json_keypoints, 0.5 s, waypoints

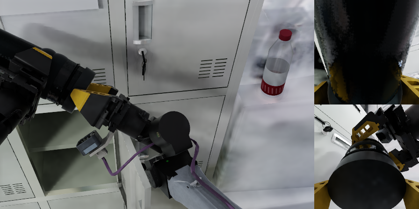R 240 -28 635, 39 82 43, -79 6 61, 86. L 265 42 670, 90 -43 -9, -9 -39 92, 74. Camera -230 -77 1112, 66 -13 -74, -16 -99 3
{"right": {"points": [193.0, -125.9, 583.6, 281.7, -31.0, 602.4, 198.0, -24.9, 667.3]}, "left": {"points": [157.1, 93.0, 680.6, 260.9, 23.6, 712.4, 269.5, 60.3, 626.8]}}

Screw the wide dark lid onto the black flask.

{"right": {"points": [195.0, -122.5, 588.6, 266.1, -24.9, 618.4, 214.2, -21.3, 658.2]}, "left": {"points": [156.6, 91.4, 680.9, 262.5, 30.6, 694.0, 267.2, 50.9, 646.1]}}
